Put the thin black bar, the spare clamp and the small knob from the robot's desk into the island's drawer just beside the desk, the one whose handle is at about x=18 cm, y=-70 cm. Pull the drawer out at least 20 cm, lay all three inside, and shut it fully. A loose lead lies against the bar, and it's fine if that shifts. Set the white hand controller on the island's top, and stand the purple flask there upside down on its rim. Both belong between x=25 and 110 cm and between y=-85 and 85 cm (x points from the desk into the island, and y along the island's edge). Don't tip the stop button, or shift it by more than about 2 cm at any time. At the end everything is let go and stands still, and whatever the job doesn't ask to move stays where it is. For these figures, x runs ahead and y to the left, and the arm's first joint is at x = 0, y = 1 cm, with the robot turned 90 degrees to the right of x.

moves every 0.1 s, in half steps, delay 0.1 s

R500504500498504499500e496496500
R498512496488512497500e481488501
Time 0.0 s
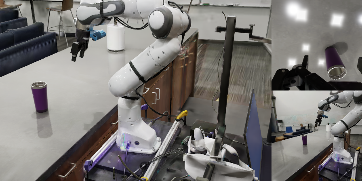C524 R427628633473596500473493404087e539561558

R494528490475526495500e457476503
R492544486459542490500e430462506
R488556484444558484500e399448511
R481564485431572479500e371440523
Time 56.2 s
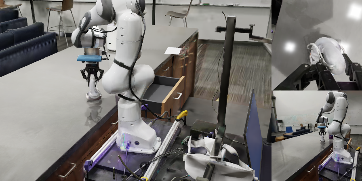C524 R441677663499597478401502512037e488549586

R494512494504496505535
R494508494504494505535
R494508494504494505535
R494508494504494505528
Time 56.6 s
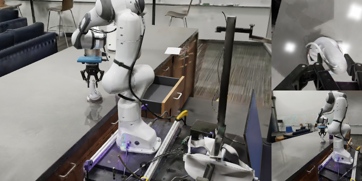C524 R441678663499597477401502512048e488549587

R494508494504496505519
R494508494504496505511
R494508494504496505500
R496508495504496505500
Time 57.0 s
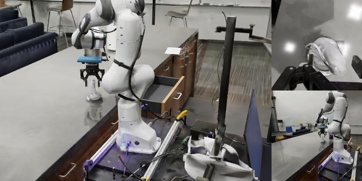C524 R441678663499597477401502512072e488549587

R496508495504496505500
R496508495504496505500
R496508495504496505500
R496508495504496505500
R497508494505496503500
R500506493
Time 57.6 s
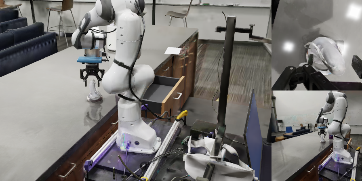C524 R441678663498598478401501511072e488549587

R499476497
R500444504
R500406512502498501484
R504376516500498500484
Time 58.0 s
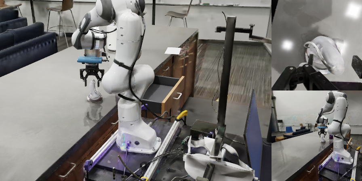C524 R440677663497598480401499511070e489549586

R508370514499500497487
R514378512
R518418508
R519454504500500493500
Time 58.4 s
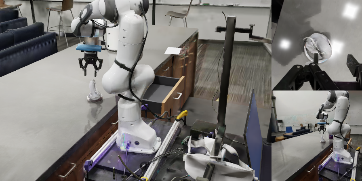C524 R439660665495598480401497509055e492548580

R520482502498502492500
R520494502498502492500
R520496502498502492500
R519496504498502492500
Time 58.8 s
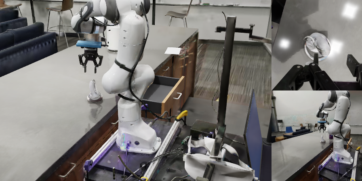C524 R439656665494598480400496509055e493548578

R517496503498502492500
R517496503498502492500
R517496503498502492500
R517496503498502492500
R517496503498502492500
R514494503498502492500
R509494505
R502496504
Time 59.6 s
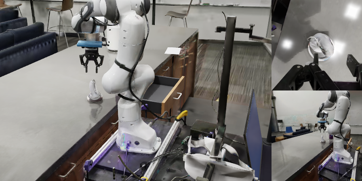C524 R441656665497598480400499509055e493548578

R500500504
hold
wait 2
R500500504
hold
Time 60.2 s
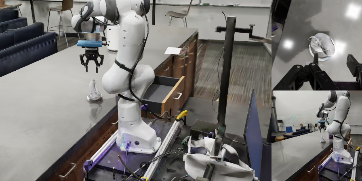C524 R441656665498598479400500509055e493548578

hold
hold
R507500504e501500498
R531504513500506500500e505500499
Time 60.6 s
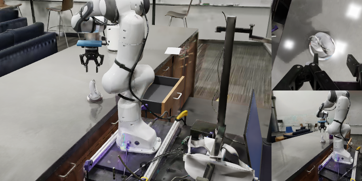C524 R441656666498598479400500510055e493548579

R571508529501514498500e508500498
R616512543502522497500e513500498
R663518550503528495500e519500495
R704526546503534495500e523498492
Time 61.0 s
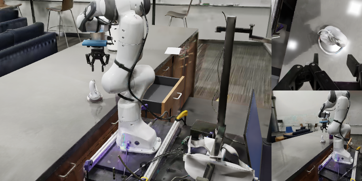C524 R452656671499598480402503518055e494548580

R740532532503540495500e527498485
R769538509505542496500e528498479
R791542480506546494500e529498473
R699532474506530497500e520498473
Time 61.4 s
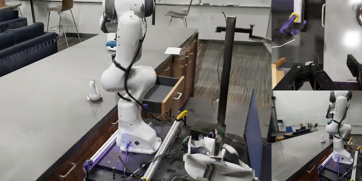C524 R491660677500598479409509541055e497548580

R702534445506532497500e519498467
R715534414505536496500e518498460
R756540368506546494500e518498453
R687532388506532497500e512498454
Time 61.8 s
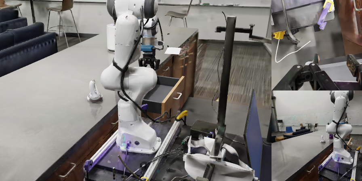C524 R529664669499597478422513561055e501548579

R679534356507534500500e508500447
R667536326506538497500e502500444
R674542277505546496500e498500439
R616534327505532499500e494500446
